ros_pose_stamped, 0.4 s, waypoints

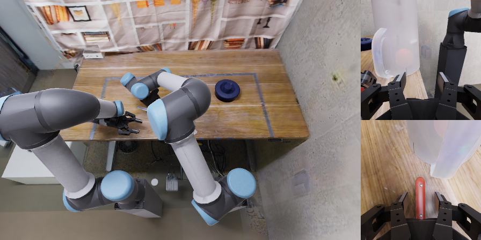R 469 113 20, -19 -53 -83, -94 34 0, 44. L 327 222 101, -19 -96 -21, -98 19 1, 52. Camera -156 -15 1011, 49 1 -87, -2 -100 -2
right_pose: {position: {x: 0.4688, y: 0.1125, z: 0.0202}, orientation: {x: 0.550, y: -0.781, z: 0.168, w: 0.243}}
right_gripper: {position: 0.0441}
left_pose: {position: {x: 0.3269, y: 0.2220, z: 0.1007}, orientation: {x: 0.496, y: -0.598, z: 0.399, w: 0.487}}
left_gripper: {position: 0.0523}

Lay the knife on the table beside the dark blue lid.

right_pose: {position: {x: 0.4699, y: 0.1123, z: 0.0240}, orientation: {x: 0.550, y: -0.781, z: 0.168, w: 0.242}}
right_gripper: {position: 0.0028}
left_gripper: {position: 0.0525}
